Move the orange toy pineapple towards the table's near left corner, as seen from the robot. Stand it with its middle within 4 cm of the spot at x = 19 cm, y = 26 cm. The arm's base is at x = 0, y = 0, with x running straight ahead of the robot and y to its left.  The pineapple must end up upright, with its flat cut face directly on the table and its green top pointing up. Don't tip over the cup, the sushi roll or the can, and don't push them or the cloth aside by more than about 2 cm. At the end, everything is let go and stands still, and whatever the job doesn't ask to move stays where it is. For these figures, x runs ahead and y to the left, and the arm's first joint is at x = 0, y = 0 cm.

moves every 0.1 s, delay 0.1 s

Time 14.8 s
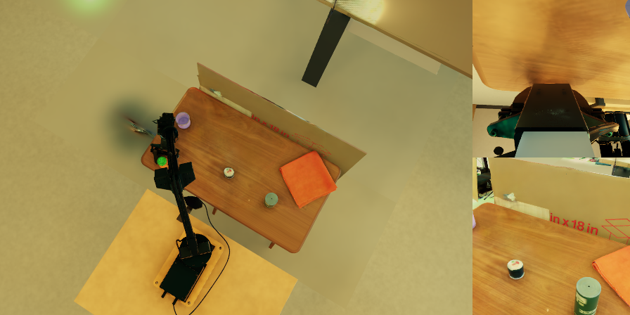C576 R438812323484567427403502523035

R500500500500500500515
hold
hold
hold
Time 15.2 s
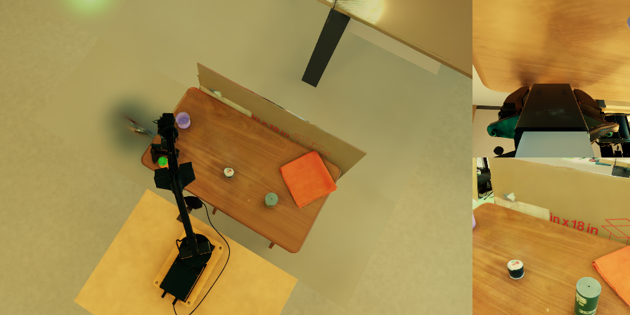C576 R438812323484567428403501523051

hold
R501491503
R502484508
R504473515
R505465520
R506463522
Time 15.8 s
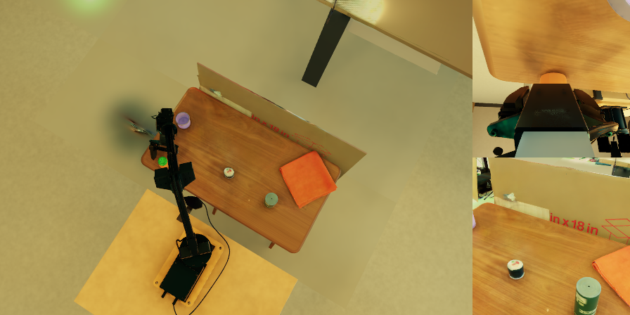C576 R438806326485566427402501521051

R507465521
R505481513
R503494505
R502498501
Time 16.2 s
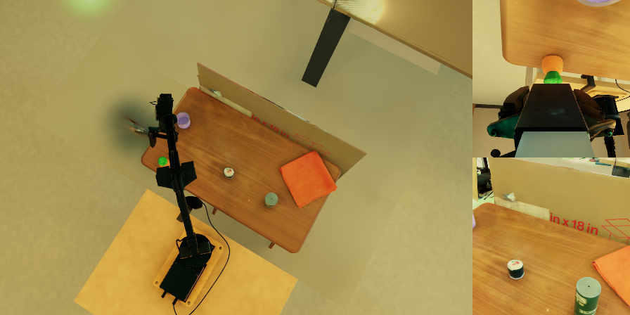C576 R440796333485568428402502522051

R501497500
R501497500
R501497500
R501497501
R501498501
